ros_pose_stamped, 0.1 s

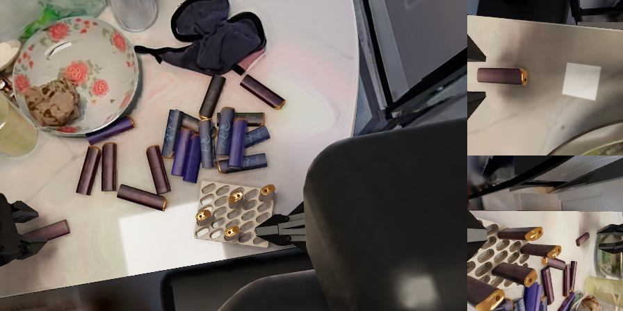R 140 45 30, 8 82 -56, 100 -9 1, 0. L 189 384 64, 5 -23 -97, 97 23 0, 33. Camera 69 109 874, 22 -3 -97, -15 -99 0
right_pose: {position: {x: 0.1398, y: 0.0452, z: 0.0300}, orientation: {x: -0.652, y: -0.596, z: -0.350, w: 0.312}}
right_gripper: {position: 0.0000}
left_pose: {position: {x: 0.1888, y: 0.3844, z: 0.0639}, orientation: {x: 0.618, y: 0.777, z: -0.076, w: 0.093}}
left_gripper: {position: 0.0332}

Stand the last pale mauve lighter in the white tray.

right_pose: {position: {x: 0.1378, y: 0.0414, z: 0.0232}, orientation: {x: -0.658, y: -0.596, z: -0.341, w: 0.309}}
left_pose: {position: {x: 0.1862, y: 0.3918, z: 0.0608}, orientation: {x: 0.628, y: 0.769, z: -0.077, w: 0.091}}
left_gripper: {position: 0.0343}
